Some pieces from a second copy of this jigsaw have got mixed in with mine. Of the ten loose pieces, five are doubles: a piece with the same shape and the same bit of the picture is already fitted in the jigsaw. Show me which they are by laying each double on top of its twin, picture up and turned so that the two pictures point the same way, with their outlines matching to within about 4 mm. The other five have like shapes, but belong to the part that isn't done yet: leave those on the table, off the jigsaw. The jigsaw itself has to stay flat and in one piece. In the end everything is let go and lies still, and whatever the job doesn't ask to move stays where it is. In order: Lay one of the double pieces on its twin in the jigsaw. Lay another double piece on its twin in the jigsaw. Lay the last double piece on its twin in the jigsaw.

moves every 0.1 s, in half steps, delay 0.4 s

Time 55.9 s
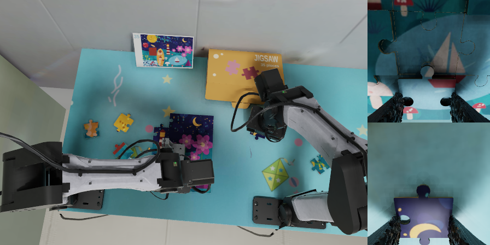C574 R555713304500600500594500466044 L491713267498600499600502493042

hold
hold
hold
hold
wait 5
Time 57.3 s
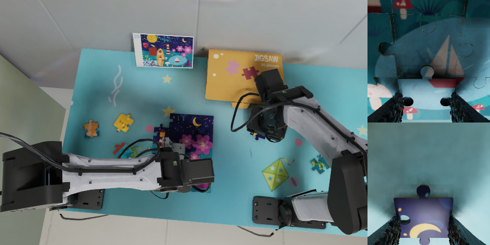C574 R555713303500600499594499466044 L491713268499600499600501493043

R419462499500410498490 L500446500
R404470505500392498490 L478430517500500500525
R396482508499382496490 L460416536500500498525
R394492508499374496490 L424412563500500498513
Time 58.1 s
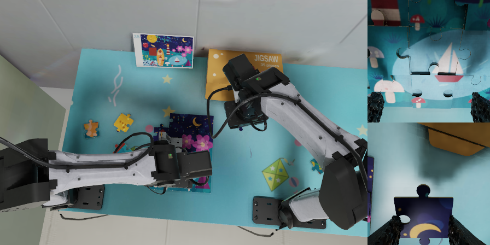C574 R536700308500600501596500526044 L489707272500600499600500495077

R412522506501384496490 L348446583493516511500
R438532504501400496490 L360450571493520509500
R456538504501414496490 L374452565493522507500
R478534501502442498490 L405448555496524503500
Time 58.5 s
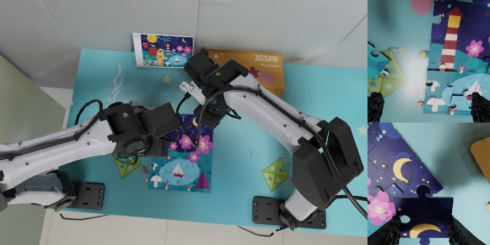C574 R519700311499600500568500573044 L475697288502600501600498500077

R483526506504464501490 L426450548500522500500
R483516508506478503490 L461464521498522500500
R483512508506486503490 L482476502496518501500
R487512506506490501490 L497482492496514501500
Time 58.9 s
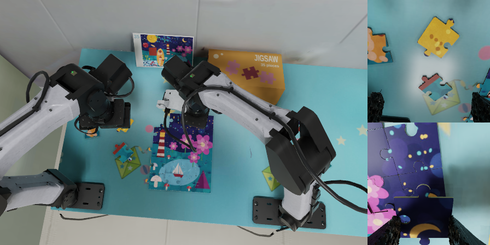C574 R508705312501600498521502598044 L449691306498600498600502503077

R486512504504492501490 L501482492498508498500
R486512504504492501490 L503480494
R486512504504492501490 L503480494
R486510504504492501490 L503480494
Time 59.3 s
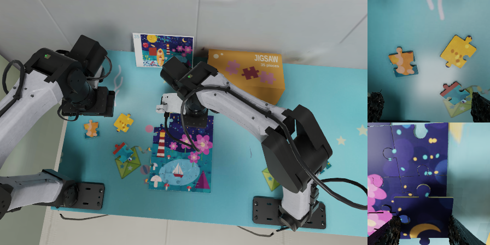C574 R507706312501600498512502599044 L441688312497600499600502496077

R487508506506494501490 L503480494
R487508506506494503490 L503480494
R486508504506494503490 L503484494
R486508504504494503490 L503488496
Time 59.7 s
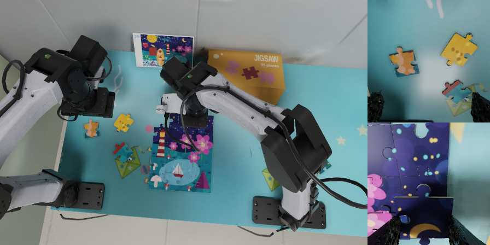C574 R507706312502600498511502599044 L441688312497600498600503494077

R488508504504494501490 L503492496
R488508504504494501490 L504494497
R488508504504494501490 L506494497
R488508504504494501490 L506494499
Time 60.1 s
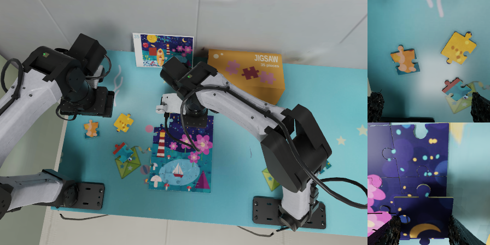C574 R507706312501600498511502599044 L441686311497600498600503494077

R488508504506494501490 L504494499
R488508504506494501490 L504494499
R490508503504494501490 L506494499
R492508503 L506494499
R492508503 L504494499
R492508503 L504494499
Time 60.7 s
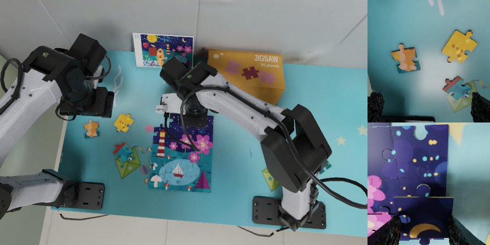C574 R507706312501600499511501599044 L441686311497600497600503494077

R492508503 L504494499
R492508503 L506494499
R492508503 L506494499
R494508501 L504496499
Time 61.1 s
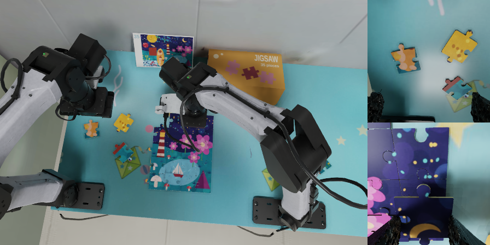C574 R506706312501600499510501600044 L441686311497600497600503493077

R496506501 L504496499
R498504498 L504496499
R502504498 L504496499
R502504498 L504496499
R502504498 L504496499
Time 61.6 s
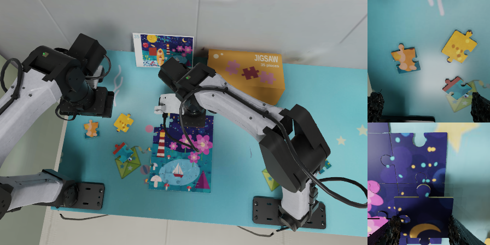C574 R506707313500600500509500600044 L441686311497600497600503493077

R501512496 L504496499
R499518494 L502496500
R499524494500498498490 L502496500
R501524490 L502496500
R503526492 L502496500
R505526493 L502496498
R505524493 L502498498
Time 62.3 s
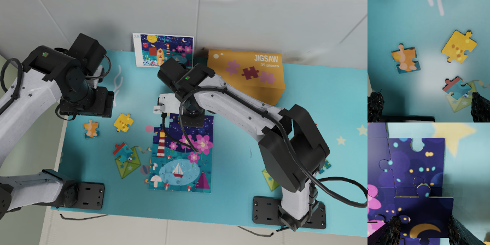C574 R505707314500600501508499600044 L441686311497600497600503493077

R507520493 L502498498
R507514493
R507510493
R507510493
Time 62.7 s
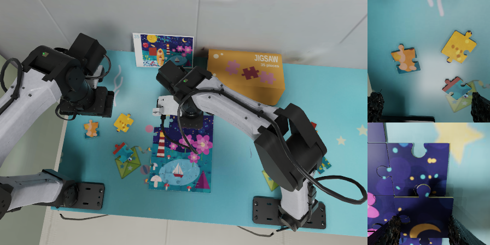C574 R504710313500600501507499600044 L441686311497600498600503494077

R507510493
R507508493
R505506495
R505506493
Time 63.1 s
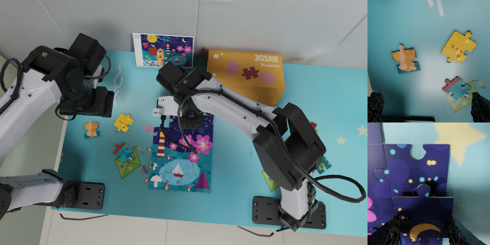C574 R504711313500600501507499600044 L441686311497600498600503494077

R505506495
R505506495
R505506495
R505506493
R505506495
R503504496
R503502496
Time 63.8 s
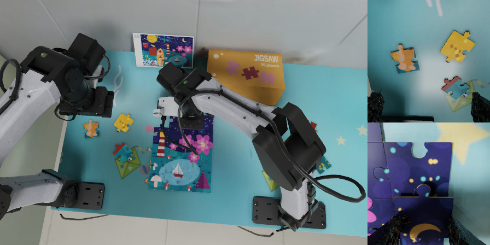C574 R504712313500600501507499600044 L441685311498600498600502494077

R503502496
R503502496
R503502496
R502502498
R502502498
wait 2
R502496498
R502490498
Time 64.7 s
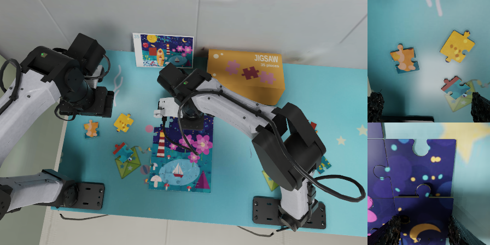C574 R505712313501600501507499600044 L441685311498600498600502494077

R509482505
R518476512
R513480508
R506482499
R501486496
R501488496
R501494496
R501498496
R501498496
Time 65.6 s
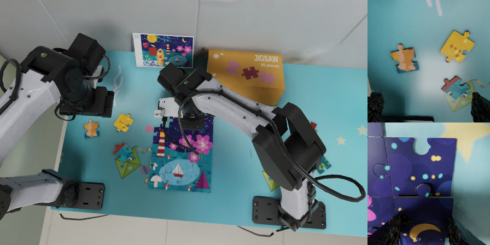C574 R505712313501600501506499600044 L441685311498600498600502494077

R501498496
hold
hold
hold
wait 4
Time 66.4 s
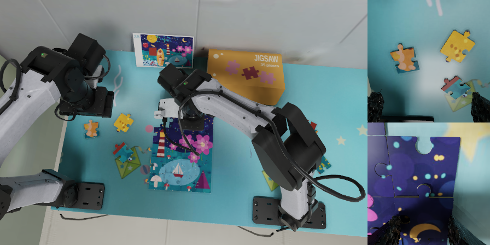C574 R505712312501600500506500600044 L441685311498600498600502494077

hold
hold
hold
hold
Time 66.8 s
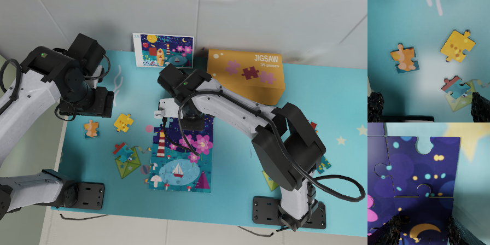C574 R505712312501600500507500600044 L441686311498600498600502494077

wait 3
R500492500
R500486500
R507478507
R516470516
R512476511
R503482506
R496488503
R494490501
R494496503
R494500501
R494502501
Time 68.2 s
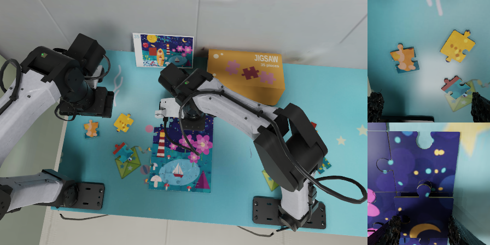C574 R506711312501600500507500600044 L441686311498600498600502494077

R494502501
R496502503
R497502504
R497502504
R497500504
R497500504
R497500504
R497500504
R497500504
R497500504
R497500504
R497500504
R497500504
R497500504
R496500503
R498500502
R498500502
hold
R498500502500498502515
R498500502500498500515
R498500502500498500511
hold
R500474502
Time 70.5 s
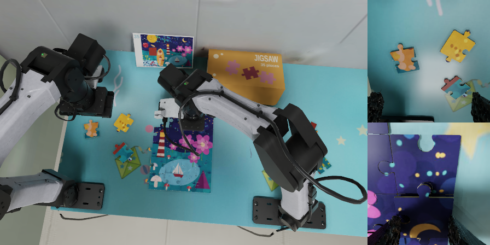C574 R505712312501600500507500600046 L441686311498600498600502494077

R500446502
R526428495500500500522
R553418487500500500522
R601416472498498498511
R638426461493498495500
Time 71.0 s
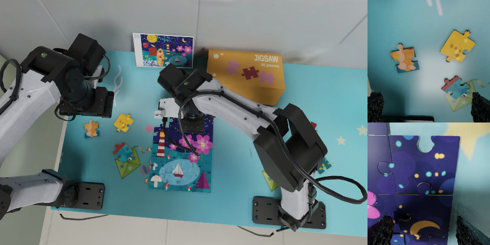C574 R505711312501600501507499600058 L441686311498600498600502494077

R667440451491496491500
R670446447491494491500
R664452444491490491500
R656456445489490493500
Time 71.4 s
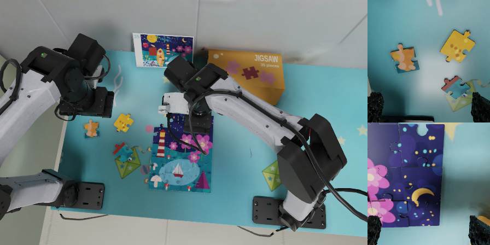C574 R511699312497600504508496600080 L441686311498600498600502494077

R632466448489488493500
R612476449487486494500
R569490454487484494500
R535500463485486494500
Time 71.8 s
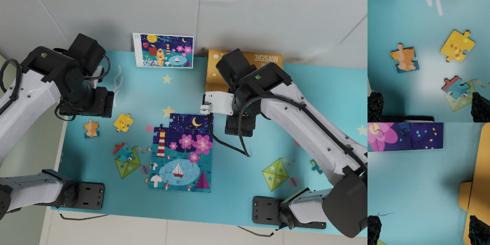C574 R537689308498600505512495599080 L441686311498600498600502494077

R516506470487488496500
R511506474487492496500
R511506474489494495500
R511506476490496497500
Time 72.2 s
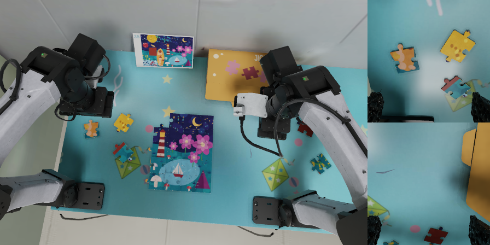C574 R552684305499600505511495599080 L441686311498600498600502494077

R511506476490496497500
R511506476490496497500
R509506477490496497500
R509506477490496497500
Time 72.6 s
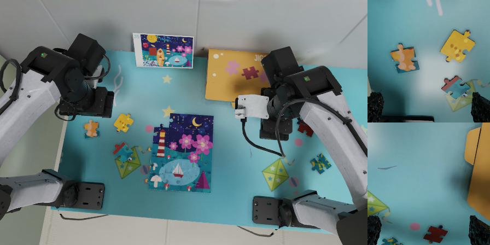C574 R553684304499600505509495600080 L441686311498600498600502494077

R509506477490496497500
R509506477490496497500
R509506477490496497500
R509506477490496497500
R507504479490498497500
R504502485494498499500
R503500492
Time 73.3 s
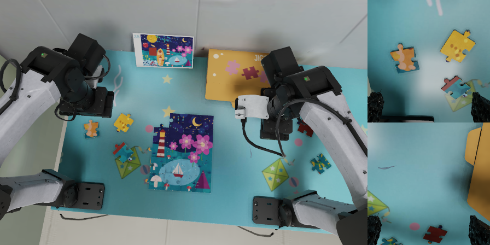C574 R553684304500600504508496600080 L441686311498600498600502494077

R501500494
R501500496
R501500496
R501500496
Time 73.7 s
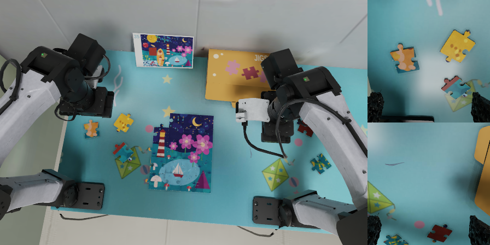C574 R554685302501600501506499600080 L441686311498600498600502494077

R501500496
hold
hold
hold
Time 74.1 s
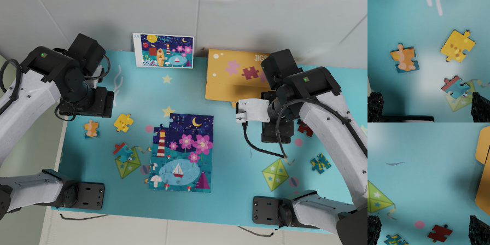C574 R554685302501600501506499600080 L441686311498600498600502494077

hold
hold
hold
hold
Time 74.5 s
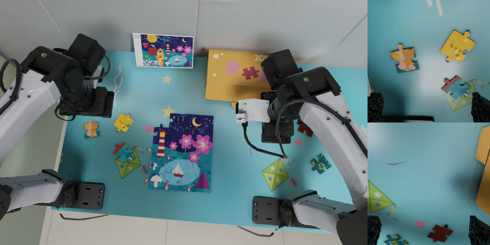C574 R554685301501600500506500600080 L441686311498600498600502494077

hold
hold
hold
hold
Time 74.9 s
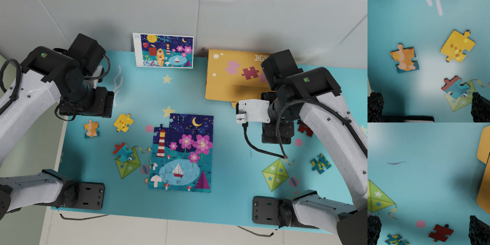C574 R554685301501600500506500600080 L441686311498600498600502494077

done
